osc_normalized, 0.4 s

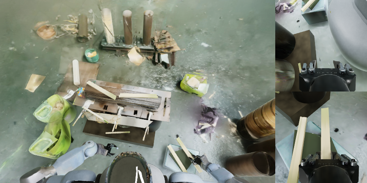R 225 -488 237, 42 26 -87, 53 -85 0, 30. L 245 168 343, 11 -48 -87, -92 29 -27, 56. Camera 31 -25 1736, 49 1 -87, 2 -100 0

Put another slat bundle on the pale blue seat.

[0.006, -0.006, -0.025, 0.004, -0.015, -0.035, 1.00, 0.000, 0.000, 0.000, 0.000, 0.000, 0.000, -0.08]
